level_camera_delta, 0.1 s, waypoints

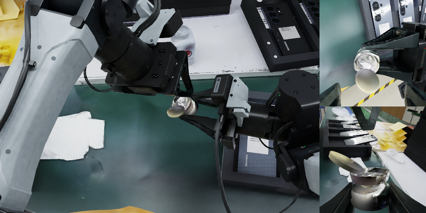R 14 572 318, -94 12 31, 28 -17 94, 37. L -20 501 315, 46 89 6, 84 -42 -34, 67. Camera 764, -6 87 49, 100 7 0

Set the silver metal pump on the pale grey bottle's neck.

R501486500507500502493 L502500502500501499499
